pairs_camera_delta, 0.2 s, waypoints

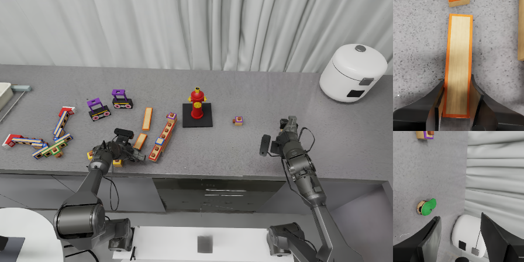R 309 -11 813, 11 -49 86, -2 -87 -49, 50. L -264 92 961, 14 10 99, 96 24 -16, 31. Camera 870, 0 -55 -83

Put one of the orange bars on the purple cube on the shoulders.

R: position x=+0 y=+0 z=-1 rotation rx=+0.1 ry=+0.2 rz=+0.1 grip=+1 | L: position x=-30 y=-36 z=-36 rotation rx=+2.0 ry=-4.5 rz=-5.8 grip=-31
